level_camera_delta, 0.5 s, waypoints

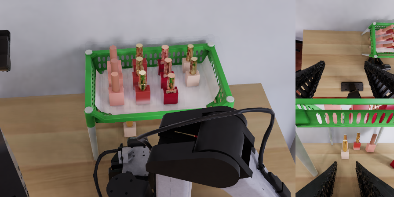R -34 699 530, -8 7 99, 100 0 8, 45. L -289 442 511, -2 88 47, 100 -2 9, 94. Camera 742, 0 71 70, 100 0 0

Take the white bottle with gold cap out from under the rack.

R483498539504495502501 L500500500500500500501
